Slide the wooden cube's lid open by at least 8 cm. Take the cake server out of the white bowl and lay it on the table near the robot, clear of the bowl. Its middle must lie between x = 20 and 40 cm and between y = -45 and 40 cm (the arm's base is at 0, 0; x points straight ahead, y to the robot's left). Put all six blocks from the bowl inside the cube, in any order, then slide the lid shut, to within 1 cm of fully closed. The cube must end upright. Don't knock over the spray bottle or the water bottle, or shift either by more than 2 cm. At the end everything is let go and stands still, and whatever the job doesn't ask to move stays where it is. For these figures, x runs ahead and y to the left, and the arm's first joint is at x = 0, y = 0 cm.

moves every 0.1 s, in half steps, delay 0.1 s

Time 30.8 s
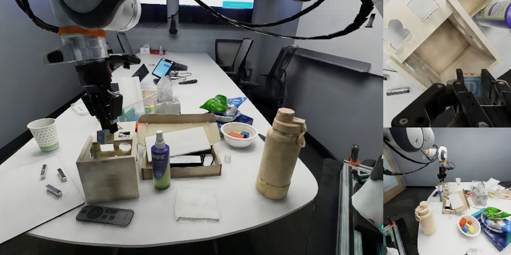C527 R448564369514599492584484448029e555470359

hold
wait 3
R500512498
R500524498
R500562498
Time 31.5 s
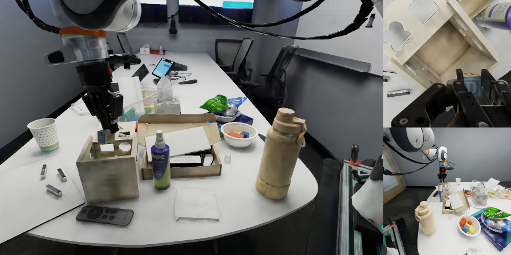C527 R448564369514599492584484448029e555471359

R498596500
R494624501
R492638501499498504490
R492626501
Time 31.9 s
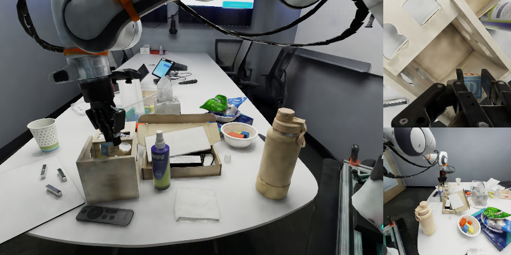C527 R449576369515598492584483448029e552475360

R492610499
R494582499
R494562499
R494546499
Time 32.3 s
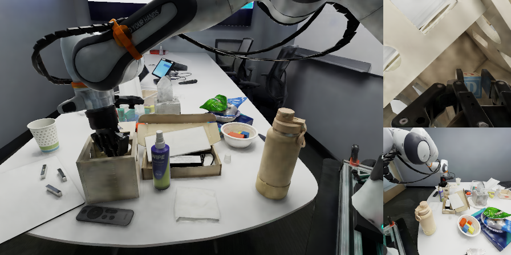C527 R449593369516598491584482449029e549482361

R494538501
R494526501
R496516501
R496510499
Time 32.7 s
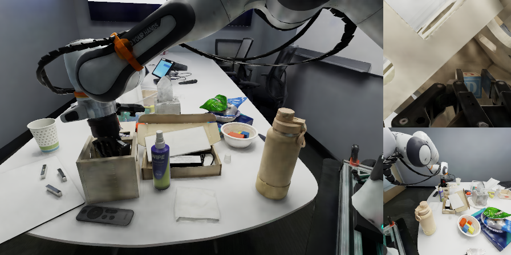C527 R449598369516598491584482449029e548484361

R494506499
R496506499501500504514
R496506499501500504508
R496506499501500504508
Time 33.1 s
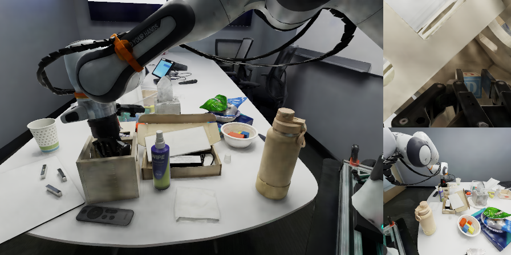C527 R449598369515598492584483449032e548484361

R498506500
R500504500
hold
hold
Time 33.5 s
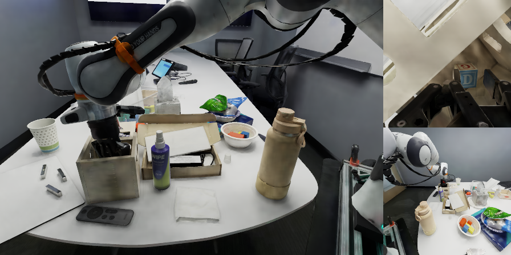C527 R448599369514599492585484449037e548484361

hold
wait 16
R502486498
R502472498
R504448499
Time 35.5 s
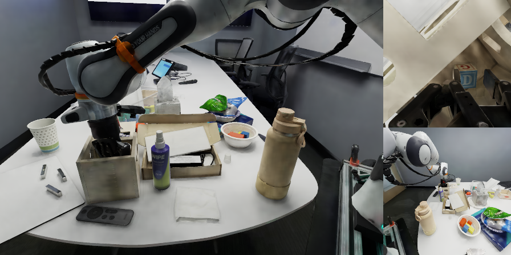C527 R448598369513599492585485449037e549483361

R505428497
R509398495
R512374492
R518354499
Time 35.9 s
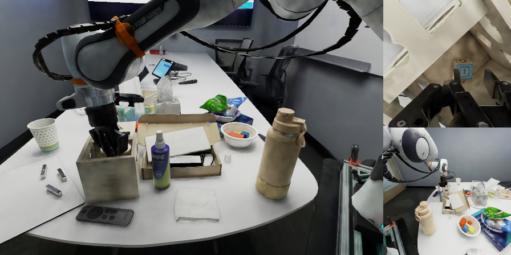C527 R448588370512599494585486449037e551478361

R525342506
R553370536496502499500
R577404560
R606454588494502501500
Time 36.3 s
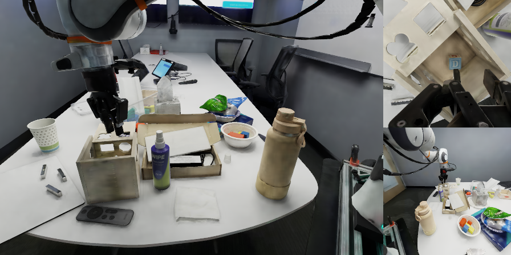C527 R450566375512599496584488448037e557468361

R626490603494500501500
R633512611493500505500
R633518611495500507500
R631516610496500510500
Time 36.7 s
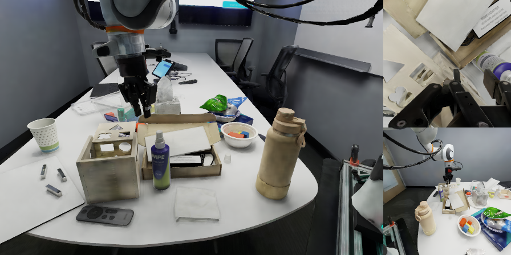C527 R468563394512599496583488445037e569458365

R629512610498498510500
R627510610498498510500
R625510607498498510500
R628514604498500510500
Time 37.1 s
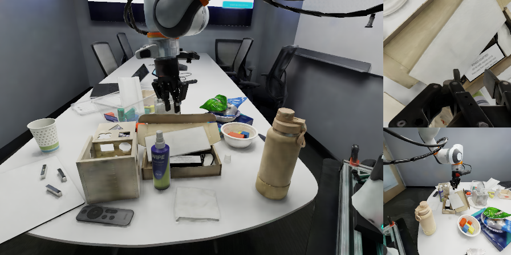C527 R488566414510599497582490444037e580451368

R629518598498500512500
R634522591498500512500
R637526585500498512500
R641528574500498512507
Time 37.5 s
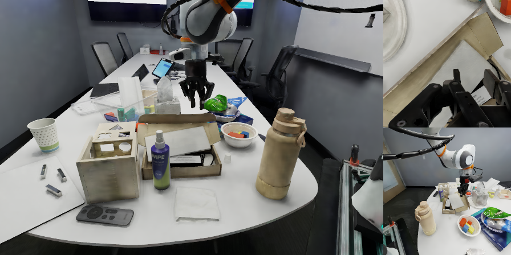C527 R510570431508600498581493442037e589446369

R643532566500498512507
R647536554500498512506
R648538548502498513500
R637536538502498511500
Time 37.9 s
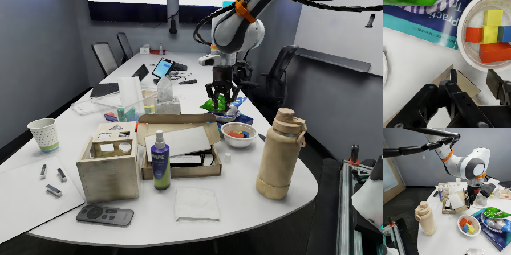C527 R535577442505600499581495441044e596444370

R625534528502498511500
R588522518501498508500
R559514510501498508500
R523502506501498508500
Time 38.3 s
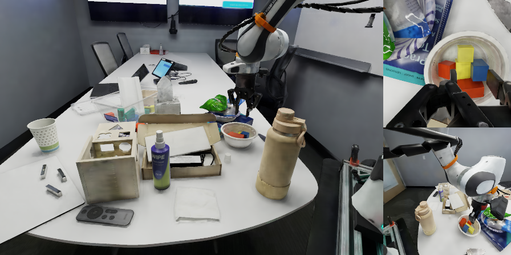C527 R556583446503600499580497440044e602442370

R501496506501496508500
R488492508501496506500
R486492510501496506500
R486492512501496506500
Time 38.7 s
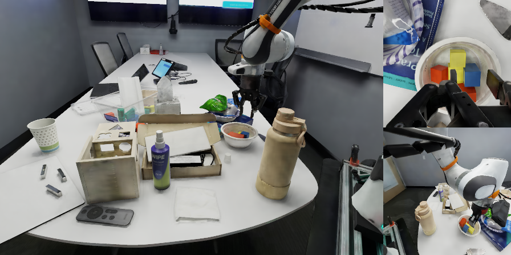C527 R559584446502600499580498440044e603442370

R486492512501496506500
R488494510
R490496508
R493498507
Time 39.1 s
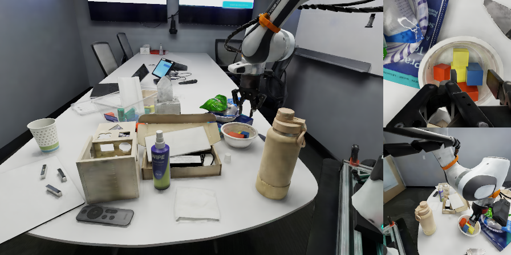C527 R558583446500600500581500441044e603441369

R495500505
R497500504
R498502502
hold
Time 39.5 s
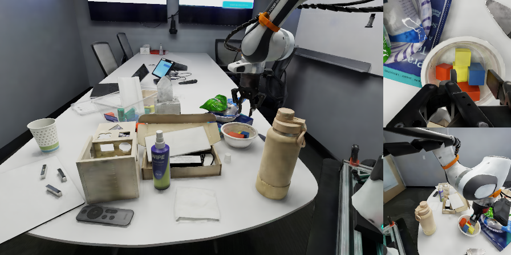C527 R558583447499600500581501442044e603441369

hold
hold
hold
hold
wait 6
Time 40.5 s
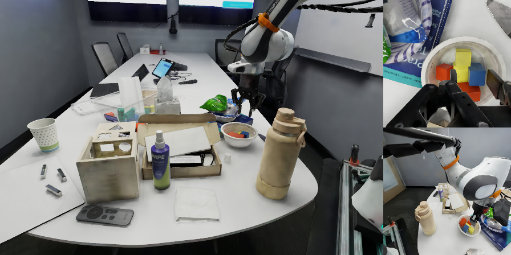C527 R558583447499600500581500442044e603442370

hold
R500512500
R500524502498500498500
R497556504497500495500
R497584508497500493500
R498596510497500493500
R500600512501502494500
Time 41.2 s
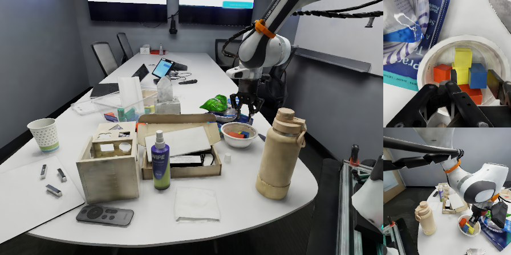C527 R557590446501600497582497442044e601445374

R502588514
R504576513505502497500
R504560513
R504548511505500497500
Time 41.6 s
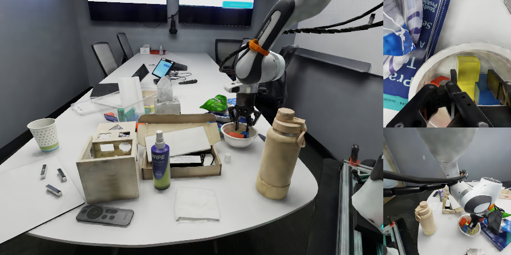C527 R557603446502600495581495442044e597451382

R502528511507500497500
R503514509507500497500
R503504509506500499500
R503500509506500499500
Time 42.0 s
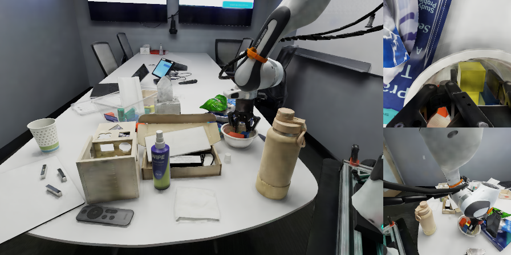C527 R557608446503600495581495442044e595454386

R505498509506502499460
R505498507506502499460
R505500505504500499460
R504500501502500498469
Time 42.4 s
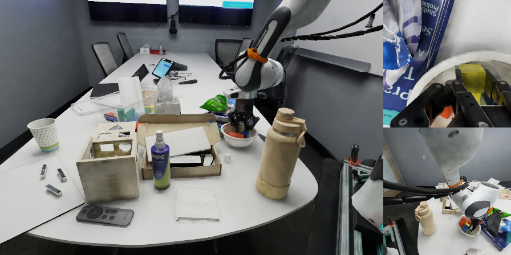C527 R557608447503600496581496442031e595454386

R503500496502500500472
R503500496502500500472
R503500496500500500472
R503500496
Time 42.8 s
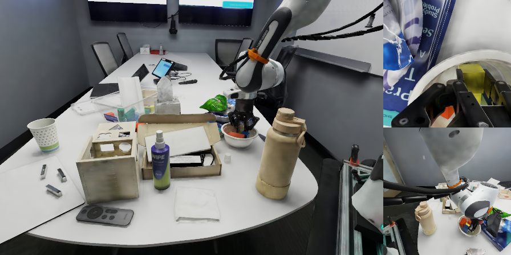C527 R557608447503600498581496442029e595454386

R503500496
R503500496
R503500496
R503500496
R503500496
R503500496
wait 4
R502484498
R502468498
R501436496
R501404496
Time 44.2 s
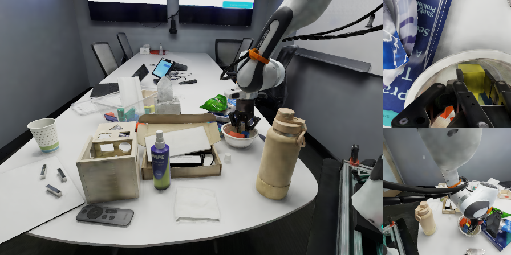C527 R558607446503600497581496442029e596453384

R497356493
R494322489
R467306470
R443304453499498506490
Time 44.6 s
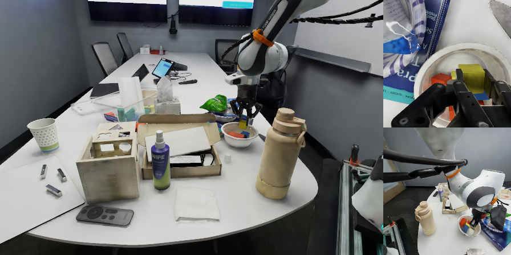C527 R558590447505600498581495442029e600445375

R401340426498498510490
R370378408498498512490
R346430392496498511490
R337466388496498511490
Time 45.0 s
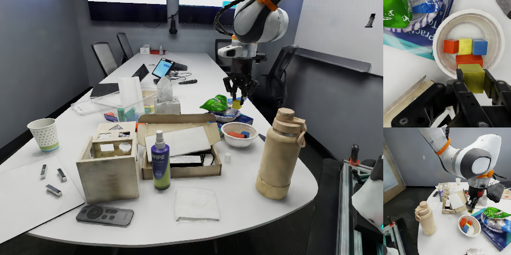C527 R545567439501600500582499443029e604438360

R335488390494498511490
R332494395494498511490
R324496404496498513490
R315498409498500514490
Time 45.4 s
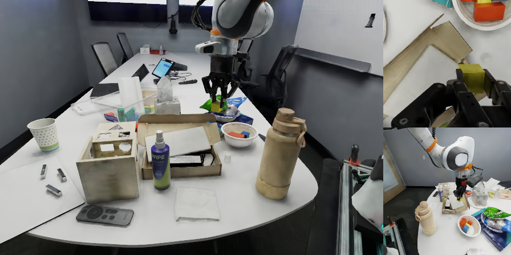C527 R522564421498600499583501445029e601437356

R311500408496500513490
R309500408496498513490
R309502410496498513490
R308502412498498514490
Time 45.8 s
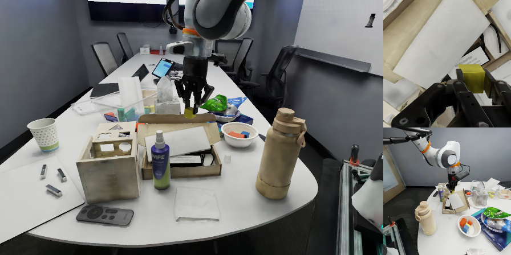C527 R498564404493600498584505446029e593440357

R308502414498498512490
R306504411498498512490
R304504411498498512490
R305504409498498512490
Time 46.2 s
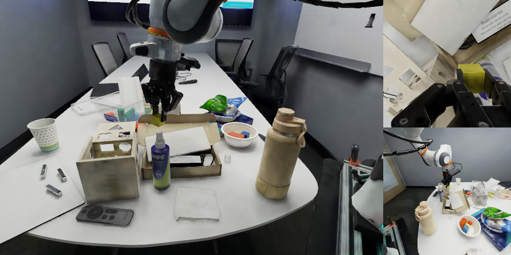C527 R474564389488599499584510447029e583445359

R314504415498498512490
R325504421496498511490
R361502445497498508490
R392500465
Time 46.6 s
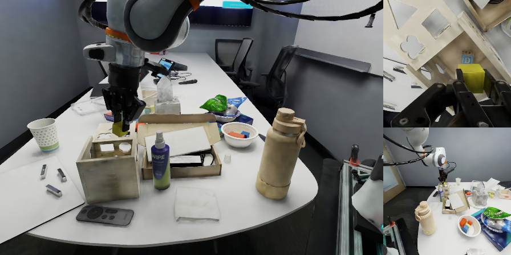C527 R451565374482598499585515449029e571453359

R431498488
R455496500
R470494507
R479492506
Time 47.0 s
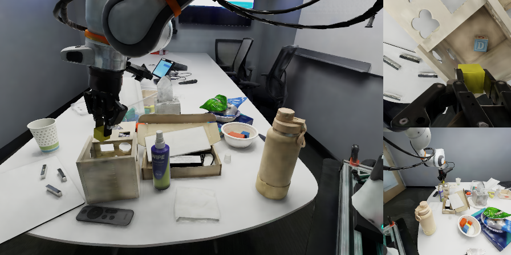C527 R442566371480598498585516449029e565459359

R481492505
R483492503
R488496500
R492498497
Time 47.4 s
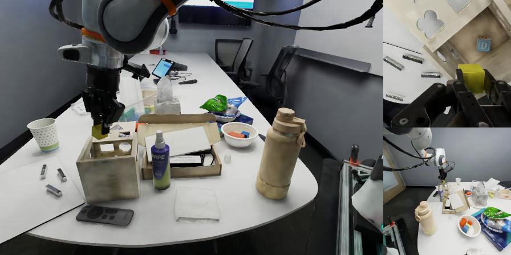C527 R440565372481598498585515449029e564460360

R497500495
hold
hold
hold
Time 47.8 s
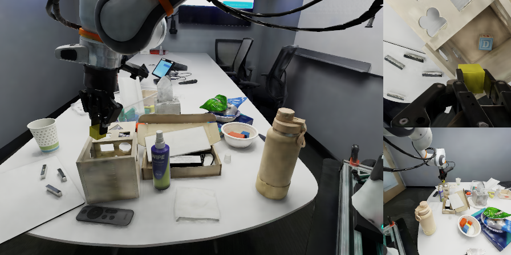C527 R439565372481598498585515449029e563461360

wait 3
R504498503
R504498503
R504498503
R504512503
R502524500
R500558500
R498588500
R492614501
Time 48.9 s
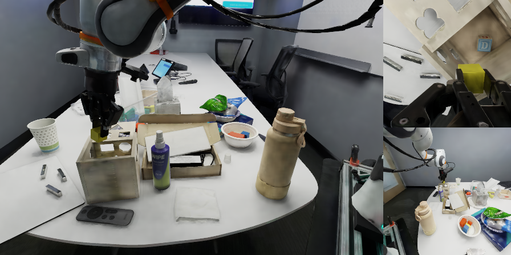C527 R440568371482598497585514449029e562462361

R489626502
R489616504
R489600504501502506490
R489576504503502507490
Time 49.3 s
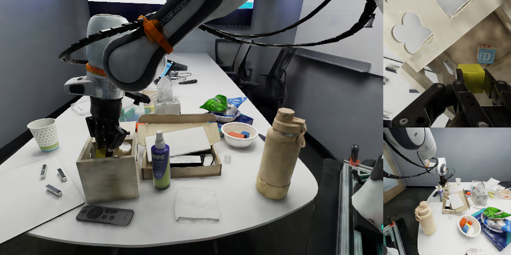C527 R440586371483598496585513449029e557469363

R489558502503500507490
R489544502505500505490
R489538502505500505490
R489526504505500505490
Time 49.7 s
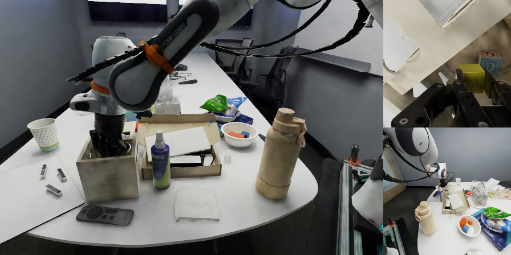C527 R441595371482598496585513449029e555473364

R489516504503500505490
R491510506
R489506506503500505490
R489504506503500505514
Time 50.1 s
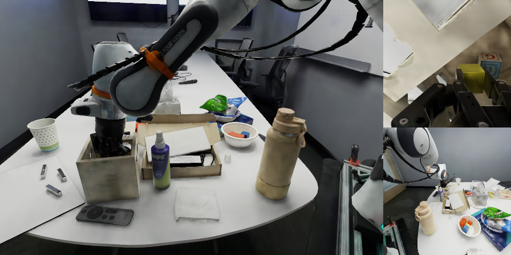C527 R441597370483598496585513449029e554474364

R489504506503500505508
R489504506503500505508
R491506505
R494506501
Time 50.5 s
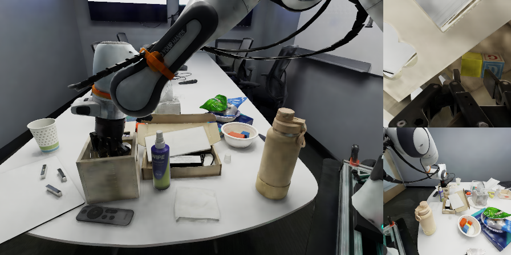C527 R440597371481598497585514449037e554475364

R496504499
hold
hold
hold
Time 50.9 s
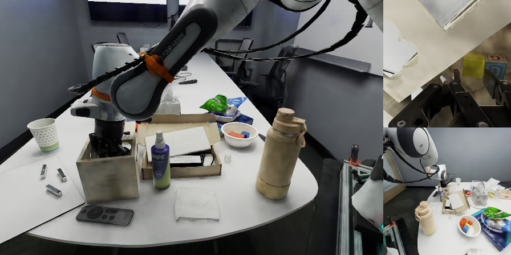C527 R440597371481598498585516449037e554475363

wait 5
R502486498
R504470499
R506442499
R511416496
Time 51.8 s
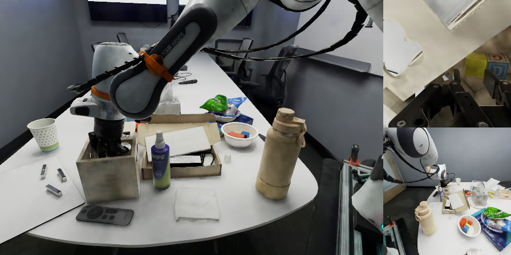C527 R439596372480598498584516449037e554474363

R517374495
R524340492
R546330504499500494500
R570336516497498491500
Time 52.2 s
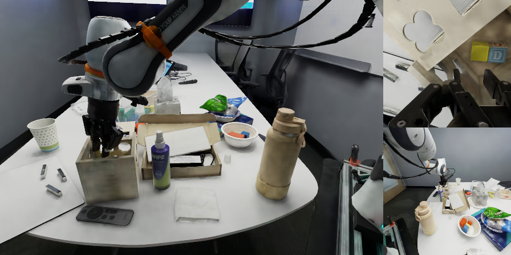C527 R437580372478598498584518448037e558468362

R617386541498498489500
R656434562498496487500
R688478576498496486500
R704502578499496484500
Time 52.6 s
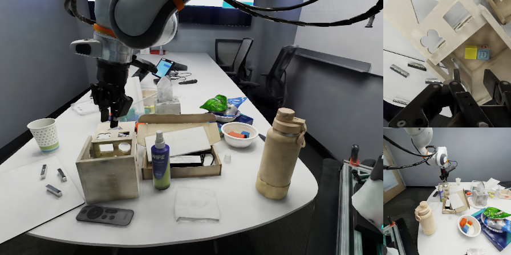C527 R447563380480598498583516447037e569456361

R708510575498496486500
R707510573498496487500
R703508570500496490500
R701506570500496490500
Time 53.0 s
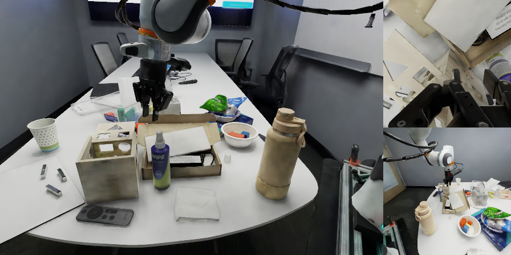C527 R473565395488599497584509446037e581447362

R699508569502498490500
R697510571502498490500
R694516573502498490500
R690520572501496492500
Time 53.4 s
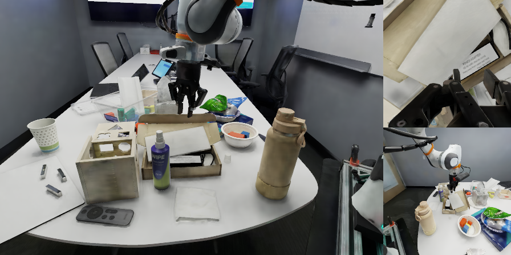C527 R499568409494600497583503445037e592442361

R686528573501496492506
R683532571501496492506
R679540570499498492505
R677544570499496492500
